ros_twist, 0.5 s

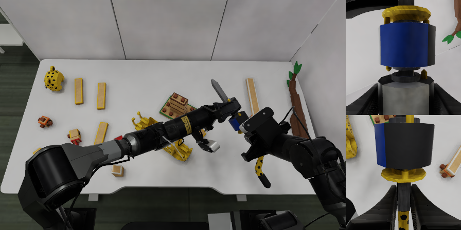R 230 -229 254, 48 21 -85, 59 -79 14, 14. L 304 -166 290, 44 -90 -3, 37 21 -91, 52. Camera 4 -2 856, 43 -1 -90, 2 -100 2

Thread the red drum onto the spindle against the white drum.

right_twist: {linear: {x: 0.000, y: 0.000, z: 0.000}, angular: {x: 0.00, y: 0.00, z: 0.00}}
right_gripper: {position: 0.000}
left_twist: {linear: {x: 0.000, y: 0.000, z: -0.002}, angular: {x: 0.00, y: 0.00, z: 0.00}}
left_gripper: {position: 0.072}
